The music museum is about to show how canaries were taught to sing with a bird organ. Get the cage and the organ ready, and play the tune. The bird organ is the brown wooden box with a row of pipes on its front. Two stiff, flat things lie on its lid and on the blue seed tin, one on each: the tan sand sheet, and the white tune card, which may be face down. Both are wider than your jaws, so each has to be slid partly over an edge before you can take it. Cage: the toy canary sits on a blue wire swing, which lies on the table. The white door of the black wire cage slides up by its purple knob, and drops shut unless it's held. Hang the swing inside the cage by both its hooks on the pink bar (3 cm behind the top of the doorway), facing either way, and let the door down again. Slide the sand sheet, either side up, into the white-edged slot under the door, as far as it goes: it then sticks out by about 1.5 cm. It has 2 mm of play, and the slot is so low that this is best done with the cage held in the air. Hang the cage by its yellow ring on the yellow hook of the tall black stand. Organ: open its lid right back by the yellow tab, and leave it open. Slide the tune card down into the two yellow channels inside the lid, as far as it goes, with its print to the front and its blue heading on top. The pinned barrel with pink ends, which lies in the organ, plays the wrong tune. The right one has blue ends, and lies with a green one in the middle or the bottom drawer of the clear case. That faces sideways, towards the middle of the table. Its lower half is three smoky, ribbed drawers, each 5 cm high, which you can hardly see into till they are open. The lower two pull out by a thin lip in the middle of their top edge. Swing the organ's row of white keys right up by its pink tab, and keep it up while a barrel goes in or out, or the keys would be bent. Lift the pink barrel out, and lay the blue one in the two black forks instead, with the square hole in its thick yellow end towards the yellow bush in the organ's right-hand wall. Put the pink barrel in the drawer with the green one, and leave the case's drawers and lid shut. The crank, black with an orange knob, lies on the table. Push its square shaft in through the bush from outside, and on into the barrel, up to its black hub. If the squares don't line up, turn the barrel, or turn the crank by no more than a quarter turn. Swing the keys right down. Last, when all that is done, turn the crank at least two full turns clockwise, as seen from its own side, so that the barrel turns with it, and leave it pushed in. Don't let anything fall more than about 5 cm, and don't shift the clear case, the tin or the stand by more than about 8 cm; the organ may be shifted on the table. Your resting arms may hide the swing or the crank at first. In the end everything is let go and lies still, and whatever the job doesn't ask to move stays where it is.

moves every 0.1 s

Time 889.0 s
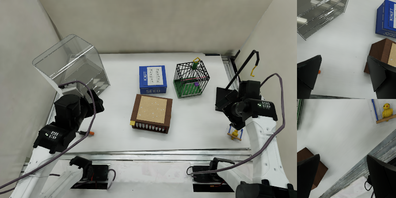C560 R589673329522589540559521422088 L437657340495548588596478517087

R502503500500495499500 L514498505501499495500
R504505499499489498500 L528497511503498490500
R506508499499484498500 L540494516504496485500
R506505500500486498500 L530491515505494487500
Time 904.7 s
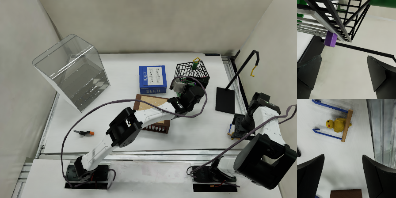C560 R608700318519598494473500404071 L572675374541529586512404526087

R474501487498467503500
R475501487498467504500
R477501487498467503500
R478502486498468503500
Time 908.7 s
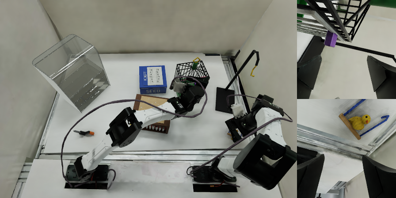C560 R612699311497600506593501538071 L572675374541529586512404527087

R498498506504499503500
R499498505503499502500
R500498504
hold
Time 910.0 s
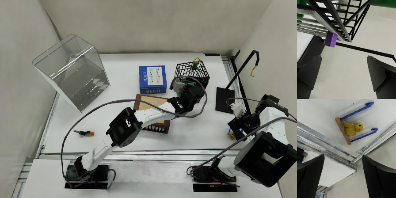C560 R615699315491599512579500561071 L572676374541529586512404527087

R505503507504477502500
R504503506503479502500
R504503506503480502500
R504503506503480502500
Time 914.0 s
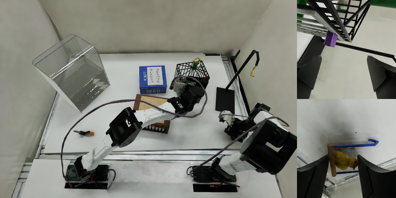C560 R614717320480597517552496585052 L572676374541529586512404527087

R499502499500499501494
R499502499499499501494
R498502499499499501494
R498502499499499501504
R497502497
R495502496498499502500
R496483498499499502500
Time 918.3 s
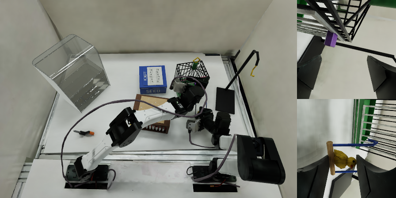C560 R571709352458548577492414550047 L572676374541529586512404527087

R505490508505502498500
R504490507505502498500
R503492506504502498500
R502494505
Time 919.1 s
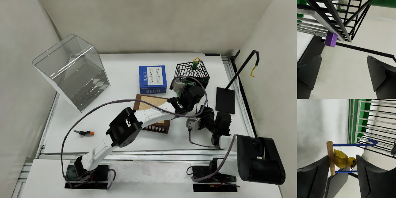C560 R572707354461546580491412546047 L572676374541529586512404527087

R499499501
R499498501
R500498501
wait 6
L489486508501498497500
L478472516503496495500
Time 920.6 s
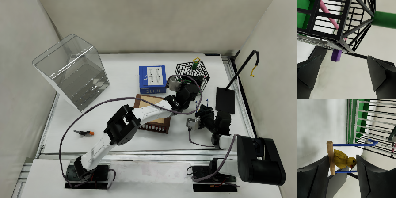C560 R572706354461545580491412546047 L566677380538530588512405528087

L489466509503498494500
L493471504502499495500
L495462502502500495500
L495453501502500496500
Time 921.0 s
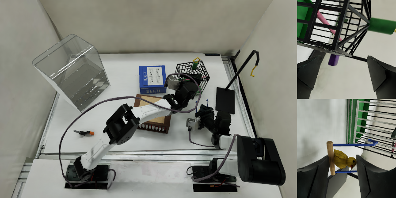C560 R572706354461545580491412546047 L565677381537530588511405528087

L495445501503500495500
L495437502504500495500
L496430497507500494500
L496429492510500494500
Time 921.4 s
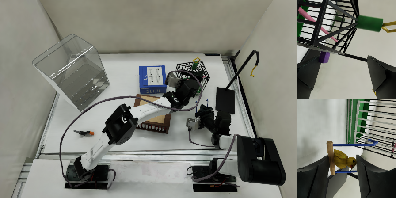C560 R572706354461545580491412546047 L565671381537529588511404527087

L494429491512499495500
L493426491513499494500
L492418493515498492500
L493429494512498492500
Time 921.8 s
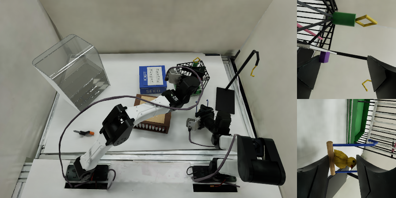C560 R572706354461545580491412546047 L565660380538522590509402520087

L492423494513498491500
L492427494512498491500
L492426493512499491500
L494438495510499492500
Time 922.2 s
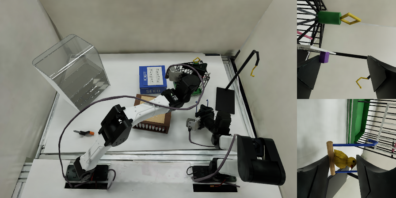C560 R572706354461545580491412546047 L565654380538517591508401515087

L496450496508499493500
L497461498506499494500
L498468498505499495500
L499471498504499495500
L499473499504499496500
L499470499504499495500
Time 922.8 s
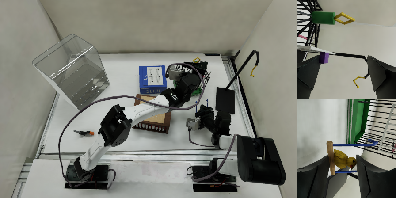C560 R572706354461545580491412546047 L564652380538515591507401513087

L499467498505499495500
L499465498505499495500
L499465498505499496500
L499466498505499496500
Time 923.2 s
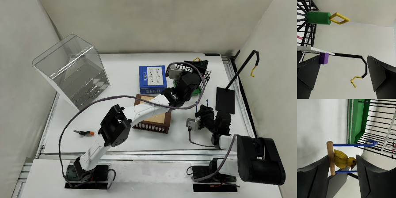C560 R572706354461545580491412546047 L565649380538513592505401512087

L499470497504499496500
L498476497504499497500
L499477497503499497500
L499478497503499497500
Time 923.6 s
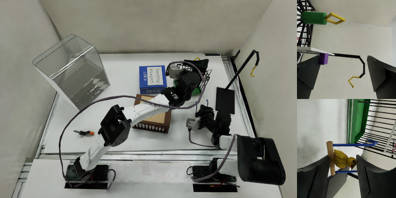C560 R572706354461546580491412546047 L565648380538512592505401511087

L499477497503499497500
L499479497503500498500
L499483497502500498500
L499488498
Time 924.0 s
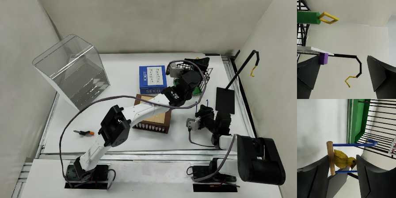C560 R572706354461546580491412546047 L565645380537510592504400509087

L499490498
L499491498
L498494498
L498495498
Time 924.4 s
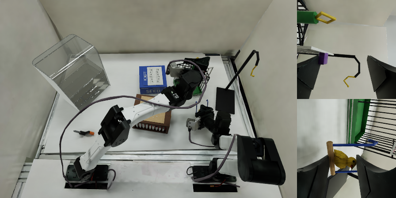C560 R572706354461546580491412546047 L565644380537509592503400509087

L499496498
L499498499
hold
L500504500
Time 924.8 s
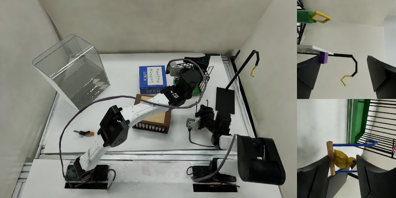C560 R572706354461546580491412546047 L564642379537508592502400508087

L500505500
L500505501
L500505501
L500505500
L500504501
R496492513502500500500 L500504501
R493484525504500500500 L500504501
R490479533505500500500 L500503501
R489476536506501500500 L500503501
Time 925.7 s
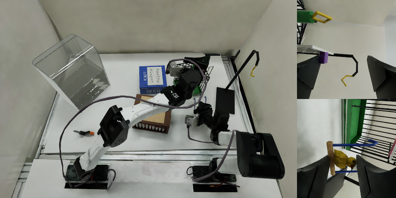C560 R570704360459544580491411544047 L564642379537509592502400508087

R490481531504501500500 L500503501
R489487527 L500503501
R490484529504501500500 L500503500
R490481531507501500500 L500503501
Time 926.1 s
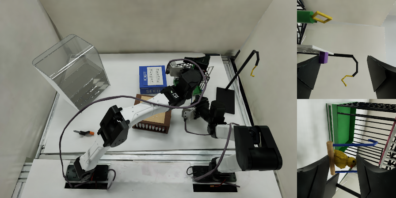C560 R565700368457542580491410542047 L564642379537509592502400508087

R493482530508501500500 L500503501
R496484528509502500500 L500503500
R498485521508502500500 L500503500
R499485520508502500500 L500502500
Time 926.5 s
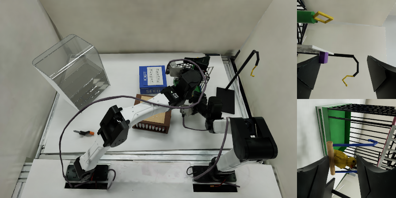C560 R564700373457539581492409540047 L564643379537509592503400509087

R498485519508502500500
R498485520508502499500
R498486516507502499500
R499489513505502499500
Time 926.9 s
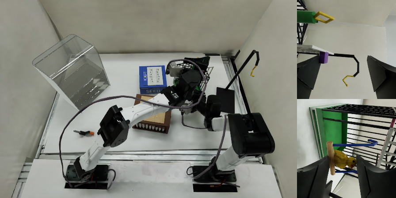C560 R563699376457537582492408538047 L564643379537509592503400509087

R500492511505501500500
R499496511503501500500
R499499510503501500500
R499495509503501500500
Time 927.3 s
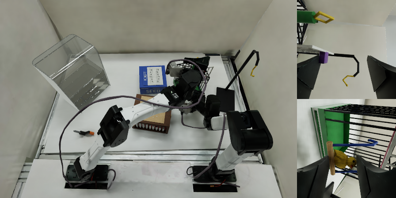C560 R563702377457538582492408539047 L564643379537509592503400509087

R499490509505501500500
R499488508505501499500
R499487509505501499500
R499488508505501499500
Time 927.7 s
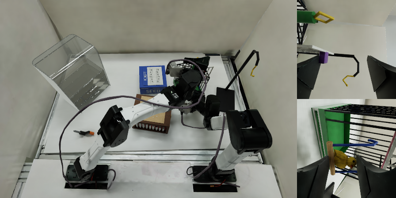C560 R563702378457538582493408539047 L564643379537509592503400509087

R499488508505501499500
R500490506504501499500
R501494504
R501497502
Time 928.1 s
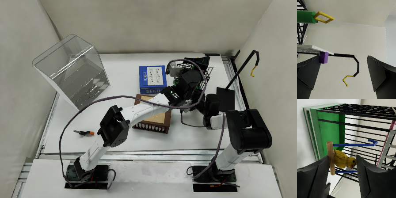C560 R563699379458535583492407536047 L564643379537509592503400509087

R501498501
hold
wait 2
R499495501
R499490502501500499500
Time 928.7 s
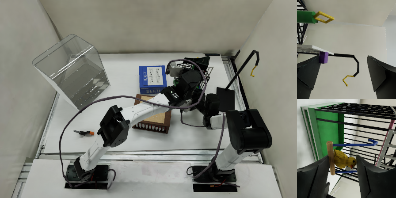C560 R563699380458535584492407535047 L564643379537509592503400509087

R498486503503500498500
R498484503503500497500
R498483501503500498500
R500484501502500500500
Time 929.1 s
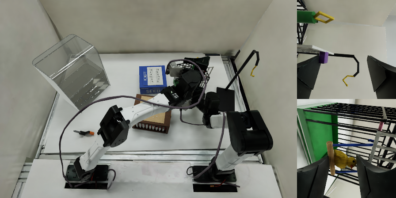C560 R562695381459532585492406532047 L564643379537509592503400509087

R500485500503500501500
R500486501503500501500
R500490500
R500491500
R500491500
R501491500
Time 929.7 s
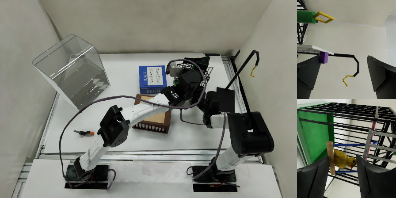C560 R562693382459531586492405530047 L564643379537509592503400509087

R500491500
R500492500
R501496500
hold
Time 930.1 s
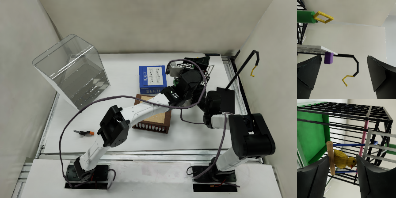C560 R562690382458529586492404528047 L564643379537509592502400509087

R501503500
R500503499
R500503499
R500502499
hold
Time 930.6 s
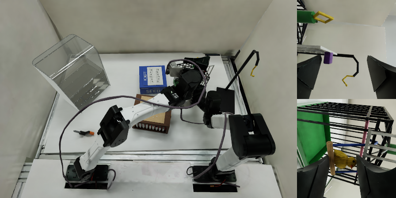C560 R562690382459529586492404528047 L564643379537509592502400509087

hold
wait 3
R499502505
R499503510501501501500
R499502513502501501500
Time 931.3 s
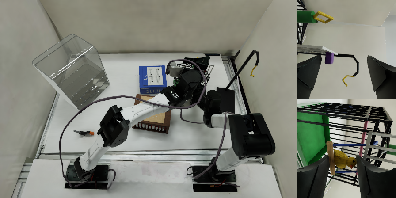C560 R562690383458529586493404528047 L564643379537509592502400509087

R499503515503501501500
R499504513504501501500
R499504512505501501500
R500501510506501501500
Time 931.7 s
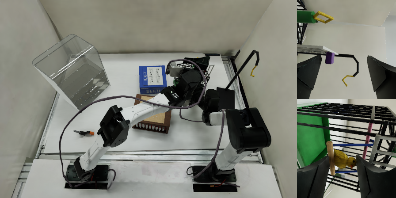C560 R562692386458528587494404528047 L564643379537509592502400509087

R500497507506501500500
R500498504506501500500
R500500501506501500500
R500506499505501501500
